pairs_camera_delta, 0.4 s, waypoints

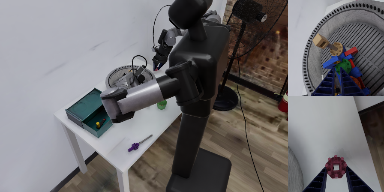R 91 -201 1650, -35 64 68, 80 -17 57, 36. L -83 -92 1376, -6 -15 99, 77 62 14, 13. Camera 1044, 1 -72 -70

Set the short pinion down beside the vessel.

R: position x=+31 y=+22 z=-29 rotation rx=-18.8 ry=+16.6 rz=+1.9 grip=-36 | L: position x=+0 y=+0 z=+0 grip=-1
